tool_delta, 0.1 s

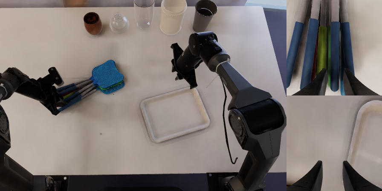R 126 751 389, -18 98 7, 38 14 -91, 25. L -309 826 311, 35 94 5, 53 -15 -84, 23. Camera 858, 0 93 38, 100 0 0

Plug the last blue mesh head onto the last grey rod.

R500500500500500500501 L508505464500500500501
